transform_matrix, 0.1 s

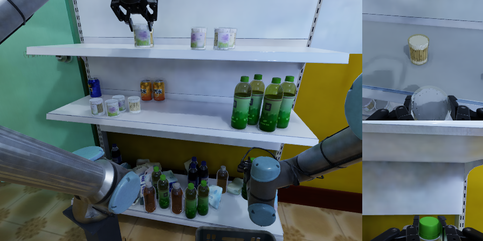R 480 45 402, 96 28 -7, 28 -96 0, 31. L 265 437 933, 63 34 -70, 47 -88 0, 58. Camera -292 -57 908, 78 48 -40, 52 -86 -1
right matrix: 0.062 0.282 0.957 0.480 0.021 -0.959 0.281 0.045 0.998 0.002 -0.065 0.402; gripper: 0.031
left matrix: 0.616 0.467 0.635 0.265 0.323 -0.884 0.337 0.437 0.719 -0.002 -0.695 0.933; gripper: 0.058

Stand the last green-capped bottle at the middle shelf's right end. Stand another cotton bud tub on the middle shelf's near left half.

right matrix: 0.063 0.259 0.964 0.424 0.020 -0.966 0.259 0.001 0.998 0.002 -0.066 0.499; gripper: 0.000
left matrix: 0.592 0.527 0.610 0.243 0.365 -0.850 0.380 0.451 0.719 -0.002 -0.695 0.854; gripper: 0.018
